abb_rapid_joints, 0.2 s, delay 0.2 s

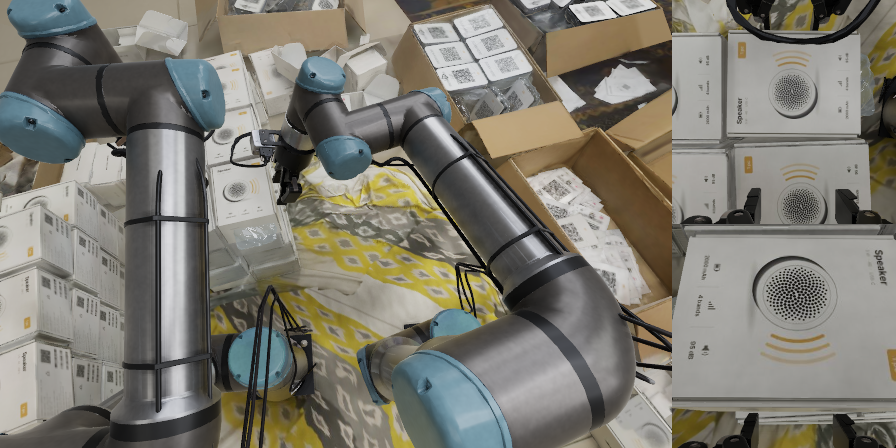R joints 106 -101 109 -101 -68 98, 341 143 292, -6 37 -93, 99 15 0, 56. L joints 89 -113 94 -71 -92 -100, 311 319 427, 0 -3 -100, -99 -16 0, 56. Camera -111 41 973, 46 -2 -89, -9 -100 -2
T_ROB_R: MoveAbsJ [106.3,-100.6,108.6,-100.8,-68.1,98.0], vmax, fine, tool0;
T_ROB_R: g_MoveTo 55.8;
T_ROB_L: MoveAbsJ [89.2,-112.7,93.7,-71.4,-91.9,-99.8], vmax, fine, tool0;
T_ROB_L: g_MoveTo 56.1;

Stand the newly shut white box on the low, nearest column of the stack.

T_ROB_R: MoveAbsJ [97.8,-104.4,105.5,-90.5,-67.9,88.8], vmax, fine, tool0;
T_ROB_R: g_MoveTo 56.4;
T_ROB_L: g_MoveTo 56.0;
